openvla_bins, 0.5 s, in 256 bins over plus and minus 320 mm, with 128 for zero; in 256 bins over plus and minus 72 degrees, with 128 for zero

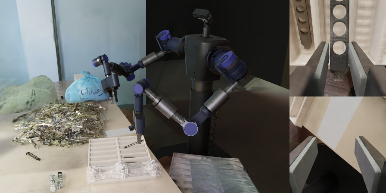R -205 32 1967, 23 95 -19, -66 30 69, 38. L -31 247 1635, 0 94 35, -16 -34 92, 19. Camera 879, 0 -94 -34

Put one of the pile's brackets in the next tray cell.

128 128 128 128 128 128 104 127 132 128 128 128 129 42
